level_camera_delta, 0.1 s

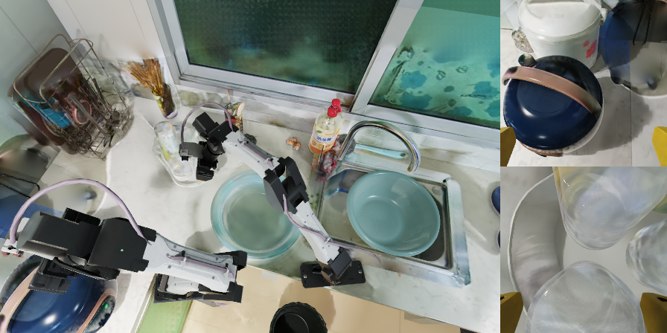R -190 891 501, -50 87 -2, -3 0 100, 79. L -400 577 131, -80 60 11, 13 0 99, 94. Camera 972, -1 87 49, 100 1 0

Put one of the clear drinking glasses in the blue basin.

R502510501499502498501 L500500500500500500501
